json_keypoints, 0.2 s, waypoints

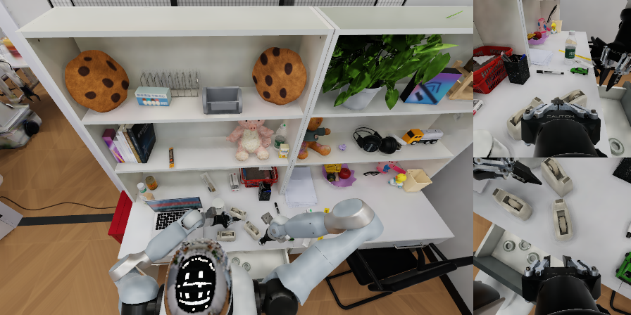R 317 -241 81, 12 18 -98, 49 -87 -10, 29. L 442 -125 107, 21 -82 -53, -97 -25 0, 0. Camera -108 -64 1288, 65 -4 -75, -4 -100 2
{"right": {"points": [302.7, -261.8, 198.0, 305.2, -219.5, 83.1, 329.2, -261.6, 78.4]}, "left": {"points": [416.7, -26.1, 170.2, 432.2, -127.4, 107.0, 451.6, -122.5, 107.1]}}

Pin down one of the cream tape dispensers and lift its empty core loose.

{"right": {"points": [322.3, -257.0, 208.8, 326.7, -216.9, 93.0, 353.2, -259.2, 90.2]}, "left": {"points": [415.9, -31.6, 166.4, 431.1, -133.0, 103.3, 450.5, -128.1, 103.3]}}
